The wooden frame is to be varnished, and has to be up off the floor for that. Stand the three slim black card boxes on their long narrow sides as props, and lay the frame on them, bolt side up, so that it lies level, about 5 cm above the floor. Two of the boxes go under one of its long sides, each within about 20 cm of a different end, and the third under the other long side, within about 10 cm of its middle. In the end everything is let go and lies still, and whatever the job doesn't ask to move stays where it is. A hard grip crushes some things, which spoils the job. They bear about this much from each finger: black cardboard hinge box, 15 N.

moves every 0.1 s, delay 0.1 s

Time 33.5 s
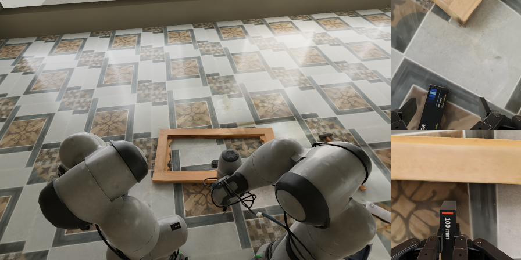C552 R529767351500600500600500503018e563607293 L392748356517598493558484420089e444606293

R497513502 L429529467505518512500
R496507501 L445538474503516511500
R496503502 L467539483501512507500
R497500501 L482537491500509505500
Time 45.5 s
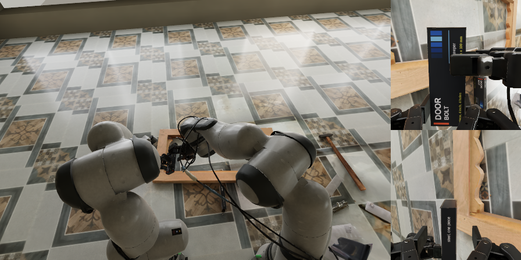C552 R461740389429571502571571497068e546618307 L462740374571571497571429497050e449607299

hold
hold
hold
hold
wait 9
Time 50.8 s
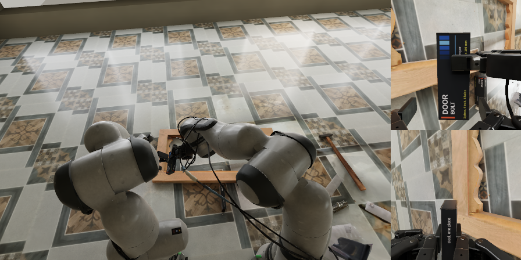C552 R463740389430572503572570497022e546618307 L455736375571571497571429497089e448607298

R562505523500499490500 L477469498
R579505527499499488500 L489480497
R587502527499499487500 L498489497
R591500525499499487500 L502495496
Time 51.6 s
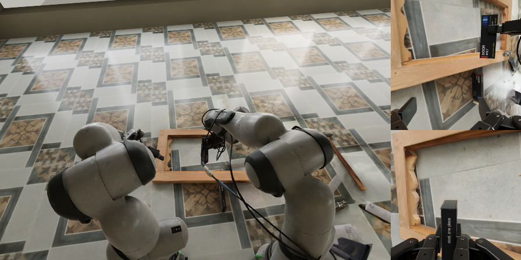C552 R509746407452588503588548498022e554617312 L449729375571571497570429497089e448606295

R585498527499498487500 L502499499
R585499530499498487500 L502500500
R586502533499498486500 L502501499
R586505535499498485500 L502501499
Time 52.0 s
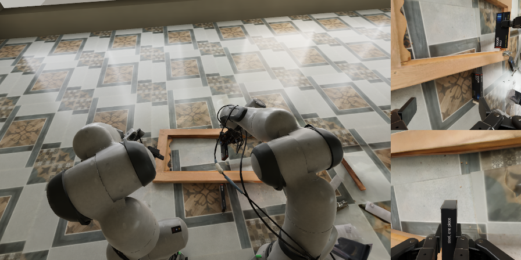C552 R537746414466594502594534499022e559617314 L449728375571571497571429497089e448606294

R586507537499498484500 L501501499
R584508538499498484500
R584509538498498484500
R571520534498498485500
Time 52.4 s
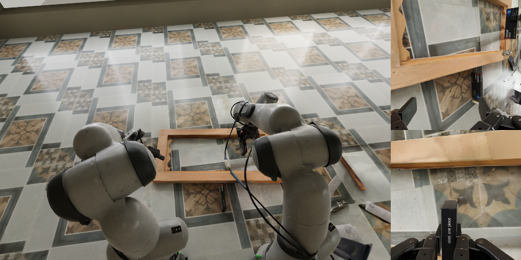C552 R565748423481598502598519499022e561621321 L450728374571571497571429497089e448606294

R559531530498498485500
R536540522499497487500
R519545517499497488500
R507539514500497491500
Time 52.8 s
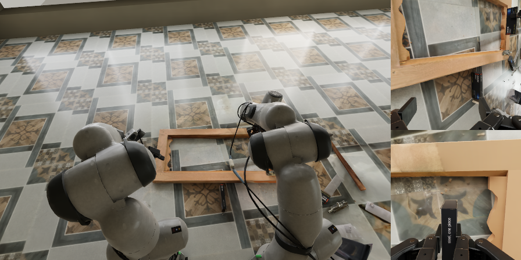C552 R582756428494600499600506499022e561628329 L450728374571571497571429497089e448606294

R502531512501498494500
R500522512502498497500
R500517511
R499514511
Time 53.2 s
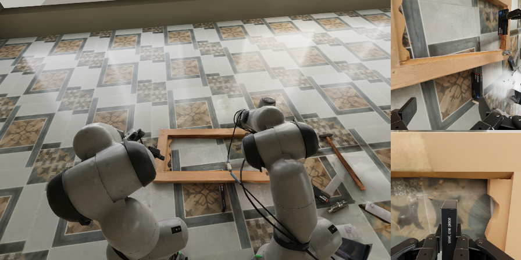C552 R584767429500600498600500501022e558634334 L450728374571571497571429497089e448606294

R499513511
R499509511
R498505511
R497502511
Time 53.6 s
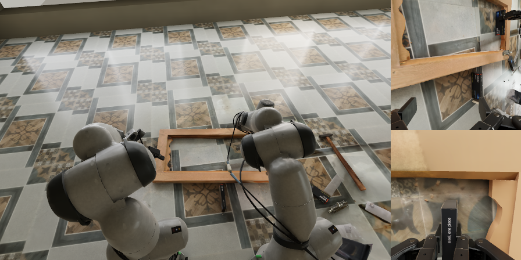C552 R584770428501600498600499501022e558636335 L450728374571571497571429497089e448606294

R497500511
R497500509
R499500505
R500501502
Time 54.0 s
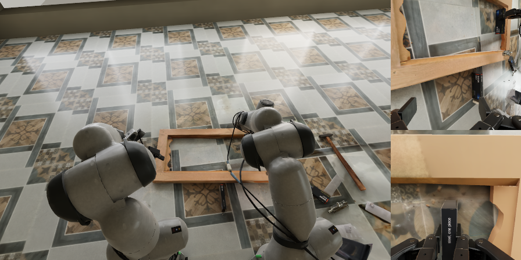C552 R584770431500600500600500501022e559637336 L449728374571571497571429497089e448606294

hold
hold
hold
hold
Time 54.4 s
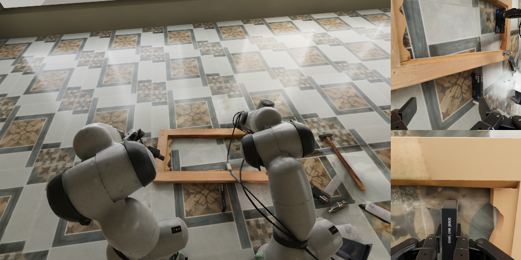C552 R584771431500600500600500502022e559637336 L449728374571571497571429497089e448606294

hold
R500500499500500500540
R500500499500500500540
R500500499500500500540
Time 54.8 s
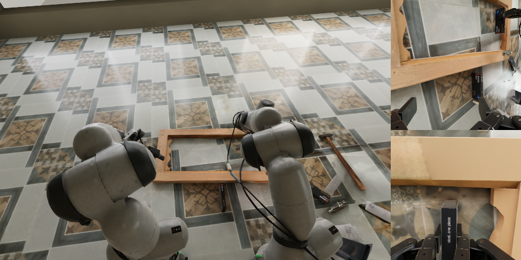C552 R584771431500600500600500502029e559637336 L449728374571571497571429497089e448606294

R500500499500500500540
R500500499500500500540
R500500499500500500537
R500500499500500500528
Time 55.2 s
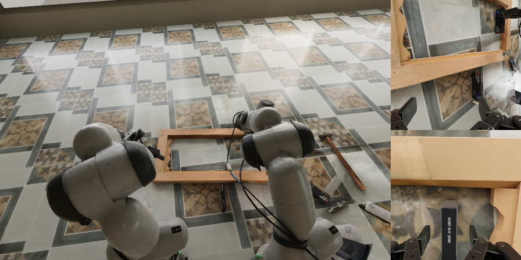C552 R584771431500600500600500502065e559637336 L449728374571571497571429497089e448606294

R500500499500500500519
R500500499500500500510
hold
hold
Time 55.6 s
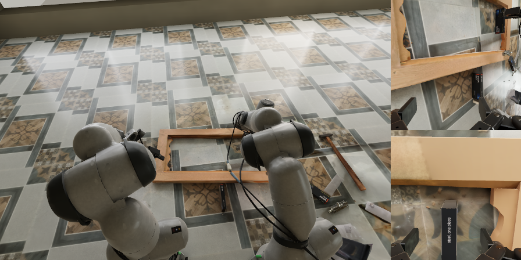C552 R584771431500600500600500502089e559637336 L449728374571571497571429497089e448606294

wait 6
R500490500
R500480500
R499465500
R500452499
R506439490498499499500
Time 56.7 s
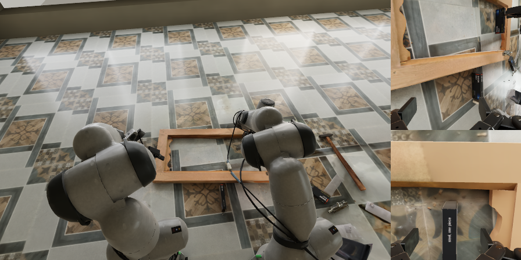C552 R584768433499600502600501502089e559635335 L449728374571571497571429497089e448606294

R512432479497498499500
R530445457497494499500
R546461437497489500500
R558478420496485500500
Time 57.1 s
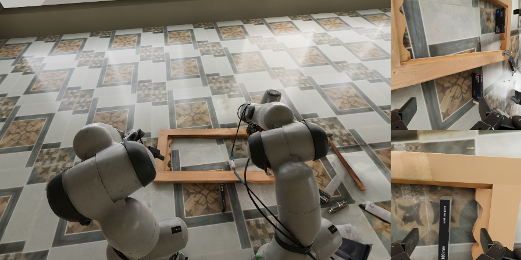C552 R591751429501600502600499508089e564626327 L449728374571571497571429497089e448606294

R564488414497483500500
R564491414499482500500
R562491416500481501500
R560490417500480502500
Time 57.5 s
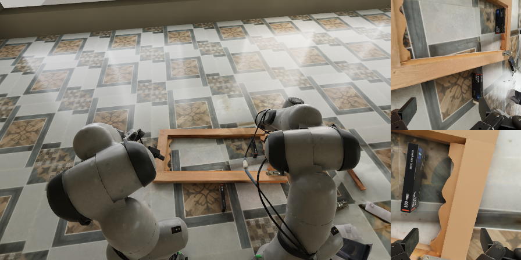C552 R613750406502600499597499525089e573616316 L449728374571571497571429497089e448606294

R559490419500480502500
R559489421501480502500
R558490423501480501500
R558490425501480501500
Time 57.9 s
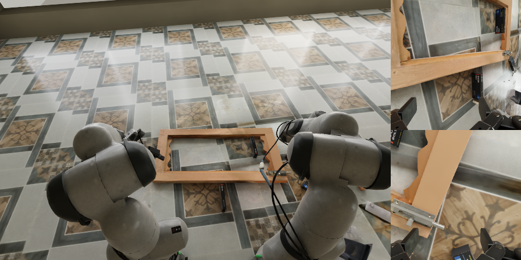C552 R631750385501600498591500541089e581611307 L449728374571571497571429497089e448606294

R557491427502480501500
R554497432502480501500
R552503436502479501500
R538516452501482501500
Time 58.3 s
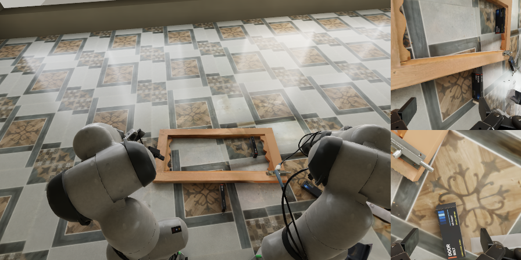C552 R650750363501600499581500558089e589608297 L449728374571571497571429497089e448606294

R526528467501484500500
R512530485500489500500
R506530495499492499500
R504521500498495499500
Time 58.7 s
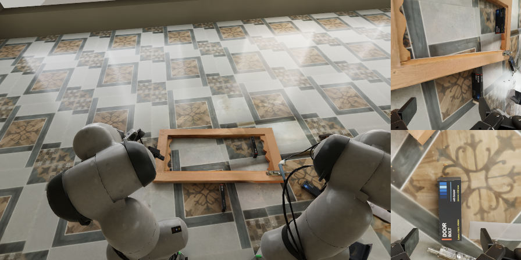C552 R657757352499600502571500570089e591609299 L449728374571571497571429497089e448606294

R504512502498497499500
R505504502
R507498504
R507496504
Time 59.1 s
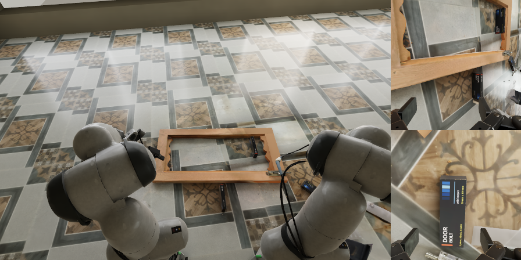C552 R657761351500600499569501572089e591611304 L449728374571571497571429497089e448606294

R507496504
R505497503
R502499502
hold
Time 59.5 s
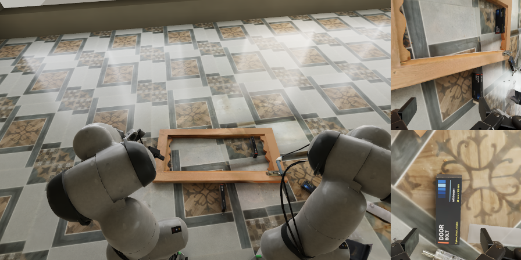C552 R659760352501600500569499572089e591611304 L449728374571571497571429497089e448606294

hold
R498501499
hold
hold
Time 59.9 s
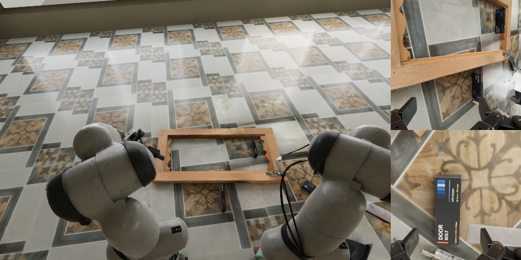C552 R659760352500600500569500572089e591611304 L449728374571571497571429497089e448606294

hold
hold
hold
R499510498500501500485
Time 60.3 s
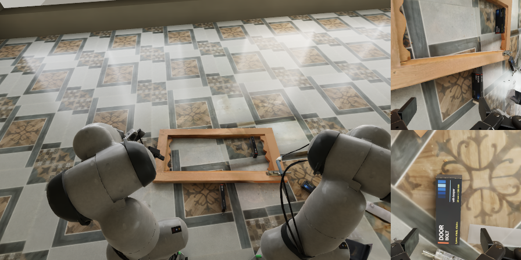C552 R658760352500600500569500572089e591611304 L449728374571571497571429497089e448606294

R498520496500501500485
R498527495500501499488
R501530494
R504530496
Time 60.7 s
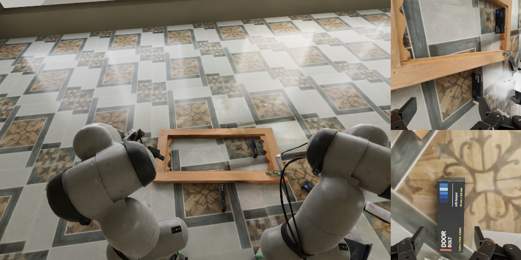C552 R656765352497600500570502571074e592613307 L449728374571571497571429497089e448606294

R505528497
R506525498
R507522499
R508514500
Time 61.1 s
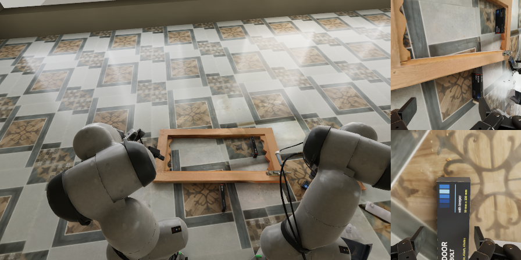C552 R656773351498600500571502571074e594616314 L449728374571571497571429497089e448606294

R508508500
R508502501
R507500501
R506499501
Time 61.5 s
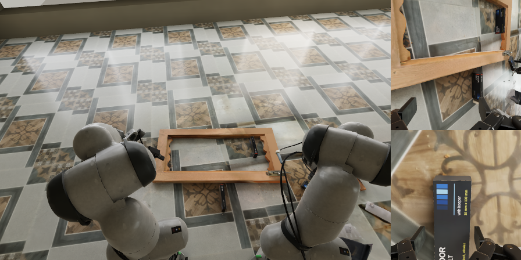C552 R656776351498600499570502571074e595619317 L449728374571571497571429497089e448606294

R505499500
R504500499
R502500498
R500500498
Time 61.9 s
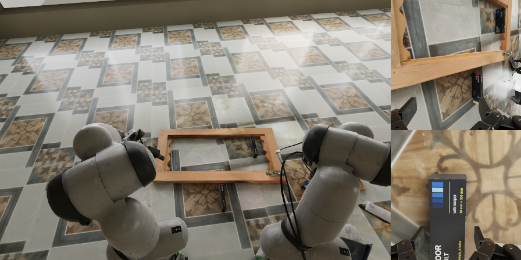C552 R658775351500600500570500571074e595619317 L449728374571571497571429497089e448606294

R499500498
R498500498
R498500498
R498500498
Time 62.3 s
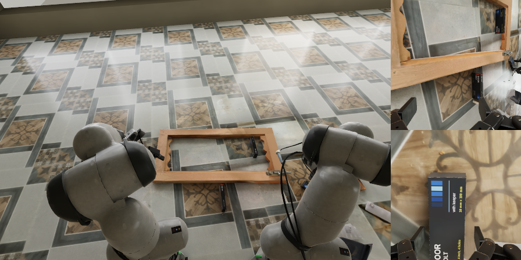C552 R658776351500600500570500571074e596619317 L449728374571571497571429497089e448606294

hold
hold
hold
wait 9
R499499501500500500466 L500500500500500500479
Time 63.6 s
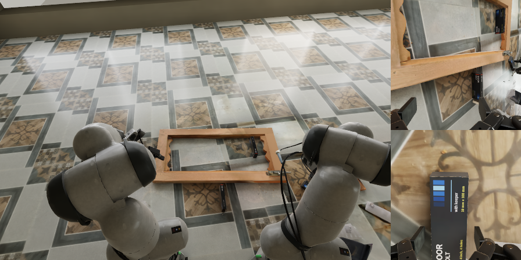C552 R658776351500600500570500571074e596619317 L449728374571571497571429497089e448606294

R499499501500500500466 L500500500500500500479
R499499501500500500469 L500500500500500500482
R499499500500500500479 L500500500500500500492
R499499500500500501488
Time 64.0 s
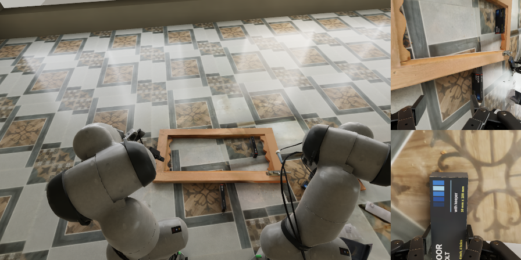C552 R658776351500600500570500571048e596619317 L449728374571571497571429497068e448606294

R499500500500500501492
R499500500500500501492
R499500499500500501492
hold
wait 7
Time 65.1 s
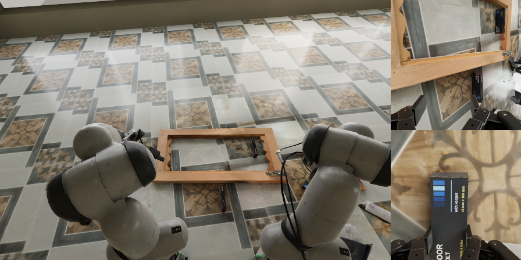C552 R657775351500600500570500571048e596618316 L449728374571571497571429497068e448606294

R500489501
R500477501
R499453501498503502490
R496432500496506505490
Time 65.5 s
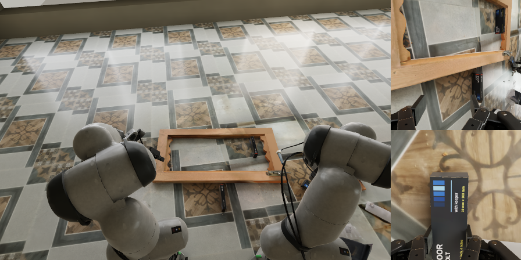C552 R658773351499600500570501572048e595617313 L449728374571571497571429497068e448606294

R470428506495510509490
R447431513494513512490
R425451519494514513490
R414470521493513512490
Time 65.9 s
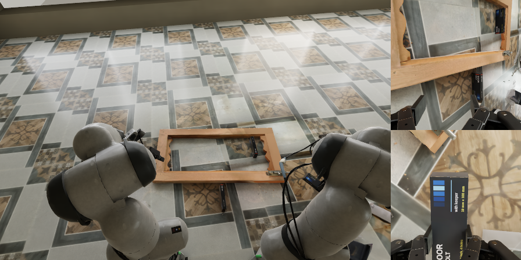C552 R646752353485599495575514565048e591608297 L449728374571571497571429497068e448606294

R409485521491513510490
R407494519490512509490
R407497520490513509490
R407497521491513510490
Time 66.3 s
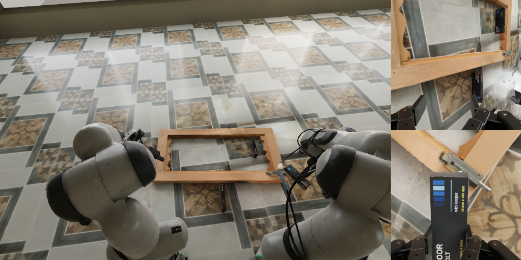C552 R620747360473596491578527557048e588606289 L449728374571571497571429497068e448606294

R408496521491514510490 L510500504500499500500
R409496521491514510490 L519499508500497500500
R409496521491514510490 L540498516500495500500
R410496522490514510490 L558497523499494501500
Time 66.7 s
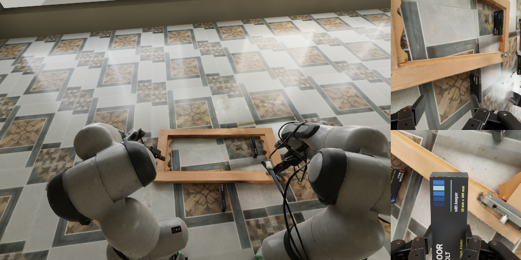C552 R591745366459591488578541546048e585606290 L452728376572570499570428498068e448606294

R410497522490514510490 L574495528499492502500
R411498524489513509490 L583493530499491502500
R412501526489513509490 L585492531499490502500
R412503528488513508490 L584491530498489502500
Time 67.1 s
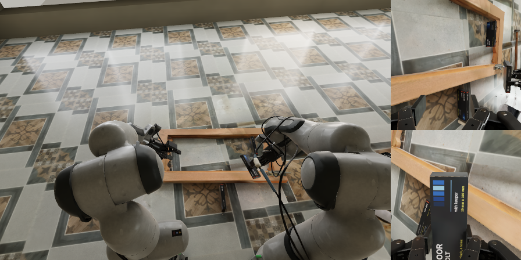C552 R561741372445583488576555535048e580606292 L473727385572569504569428502068e452605294

R416506528488512508490 L577493528498490502500
R420508527488511507490 L571494526498490502500
R432510525489510506490 L559502521499492502500
R442512522490509504490 L549509519499494501500
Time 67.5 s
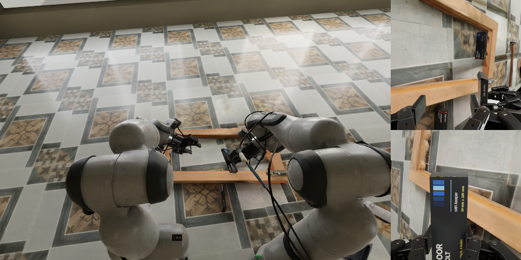C552 R534738378434575489571566523048e575607297 L498726393571570510570429508068e457605294

R459513518491507502490 L540519516499496501500
R471514515492506501490 L536528515498497501500
R484514512493505500490 L534532514
R493514509494504499490 L534534514
